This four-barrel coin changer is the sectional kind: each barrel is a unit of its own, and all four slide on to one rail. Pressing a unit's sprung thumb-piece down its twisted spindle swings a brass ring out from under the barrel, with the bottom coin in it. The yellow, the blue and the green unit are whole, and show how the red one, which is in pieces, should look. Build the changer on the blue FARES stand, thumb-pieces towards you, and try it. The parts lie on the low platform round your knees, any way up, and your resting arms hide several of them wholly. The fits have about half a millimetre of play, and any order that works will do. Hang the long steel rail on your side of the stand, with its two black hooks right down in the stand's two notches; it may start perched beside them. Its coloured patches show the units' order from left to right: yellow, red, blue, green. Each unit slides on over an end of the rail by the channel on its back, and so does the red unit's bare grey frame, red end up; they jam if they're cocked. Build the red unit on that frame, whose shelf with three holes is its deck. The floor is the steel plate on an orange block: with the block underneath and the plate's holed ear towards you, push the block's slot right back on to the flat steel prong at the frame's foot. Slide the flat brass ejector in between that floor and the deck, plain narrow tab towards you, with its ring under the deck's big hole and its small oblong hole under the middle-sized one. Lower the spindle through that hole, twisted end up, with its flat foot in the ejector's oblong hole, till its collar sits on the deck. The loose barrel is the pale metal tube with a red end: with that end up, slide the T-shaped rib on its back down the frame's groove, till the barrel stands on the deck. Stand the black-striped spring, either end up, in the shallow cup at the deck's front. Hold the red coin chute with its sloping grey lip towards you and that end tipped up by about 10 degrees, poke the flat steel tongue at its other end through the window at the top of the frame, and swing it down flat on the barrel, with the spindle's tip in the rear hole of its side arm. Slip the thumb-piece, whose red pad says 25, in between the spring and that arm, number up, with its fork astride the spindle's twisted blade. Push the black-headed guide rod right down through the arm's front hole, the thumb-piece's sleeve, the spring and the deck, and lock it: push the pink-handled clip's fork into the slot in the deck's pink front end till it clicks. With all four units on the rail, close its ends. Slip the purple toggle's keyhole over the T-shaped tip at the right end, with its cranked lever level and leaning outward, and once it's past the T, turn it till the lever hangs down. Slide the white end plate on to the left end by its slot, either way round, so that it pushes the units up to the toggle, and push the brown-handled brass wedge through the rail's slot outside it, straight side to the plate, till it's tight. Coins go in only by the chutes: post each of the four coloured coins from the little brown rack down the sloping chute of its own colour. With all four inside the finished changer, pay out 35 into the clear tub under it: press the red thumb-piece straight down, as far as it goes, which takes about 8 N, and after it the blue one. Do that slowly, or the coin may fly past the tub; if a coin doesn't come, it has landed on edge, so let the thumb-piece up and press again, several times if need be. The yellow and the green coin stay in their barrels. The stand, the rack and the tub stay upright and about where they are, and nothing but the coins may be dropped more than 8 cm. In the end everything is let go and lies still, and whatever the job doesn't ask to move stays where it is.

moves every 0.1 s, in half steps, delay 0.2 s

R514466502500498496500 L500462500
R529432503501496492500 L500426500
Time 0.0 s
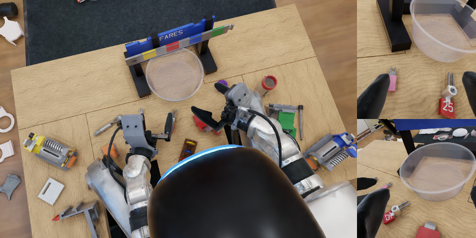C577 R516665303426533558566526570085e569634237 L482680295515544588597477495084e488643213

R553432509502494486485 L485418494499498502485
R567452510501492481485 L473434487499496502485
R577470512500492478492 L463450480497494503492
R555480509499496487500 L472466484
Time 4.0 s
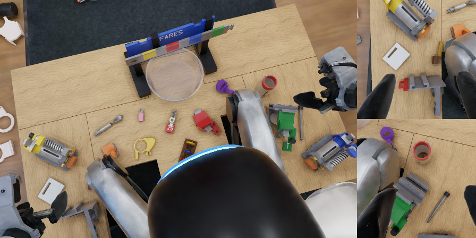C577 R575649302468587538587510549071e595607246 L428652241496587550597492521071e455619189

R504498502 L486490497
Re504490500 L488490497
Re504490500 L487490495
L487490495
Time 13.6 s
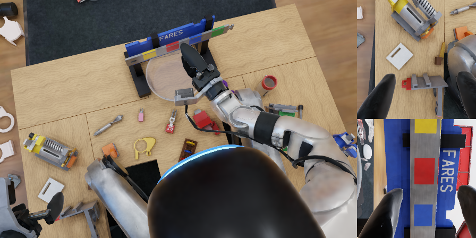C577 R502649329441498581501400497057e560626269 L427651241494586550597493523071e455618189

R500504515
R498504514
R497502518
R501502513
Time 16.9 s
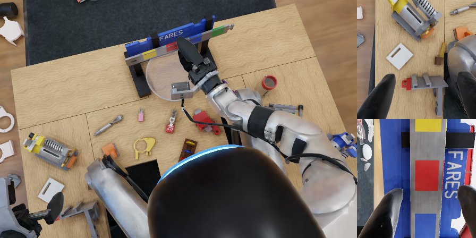C577 R501650332442499581500400499038e557626271 L427651241494586550597493523071e455618189

R501494503502500501468
R501494503502500501468
R501496503502500501468
R501494503
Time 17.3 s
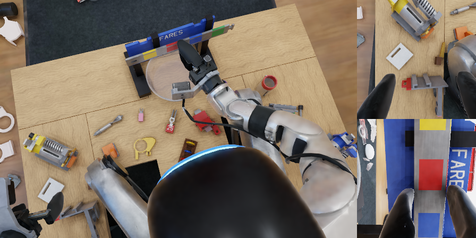C577 R502650332441500581500400500034e558626271 L427651241494586550597493523071e455618189

R501494503
R501494503
R501494503
R501496503
R501496503
R501496503
R501496503
R501496503
R501496503
R501496503
R499496502
R500496500
R500496500
R500496500
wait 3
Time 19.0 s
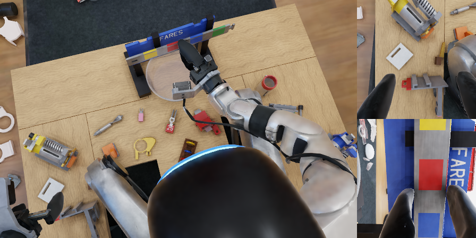C577 R502650332441500581500400500034e558625271 L427651241494586550597493523071e455618189

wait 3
R498494499498500499490
R499488497497498497490
R493488495
R485488494
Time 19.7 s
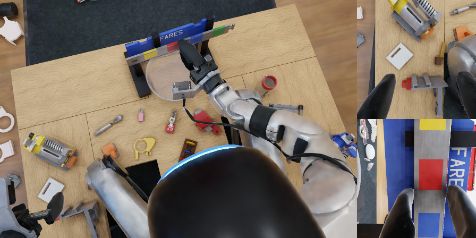C577 R502650332441502581499400502034e558625271 L427651241494586550597493523071e455618189

R484494496
R481494494
R479496494
R479496494
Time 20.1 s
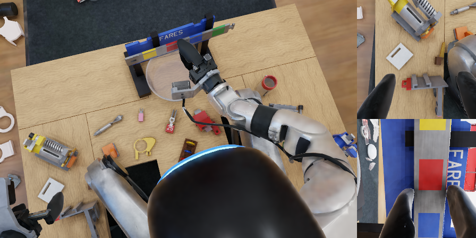C577 R501649331442503581499400503034e559625271 L427651241494586550597493523071e455618189

R479496494
R479496494
R481496494
R481496494
